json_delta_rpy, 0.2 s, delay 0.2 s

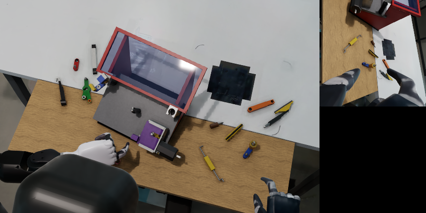R 322 -296 219, 63 49 -60, 71 -5 70, 42, tips 1 85 169, 1 145 182, -12 97 120, -32 101 120, -51 103 119. L 359 112 107, 83 -4 -56, 10 -97 21, 60, tips -14 100 158, -15 175 161, 5 116 106, 20 117 104, 41 119 105. Camera -16 -147 1315, 39 13 -91, 31 -95 0

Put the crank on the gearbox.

{"right": {"grip": 0.45}, "left": {"position": {"x": 10.1, "y": 21.9, "z": -0.2}, "rotation": {"roll": -3.7, "pitch": 4.5, "yaw": 5.6}, "grip": 0.73}}
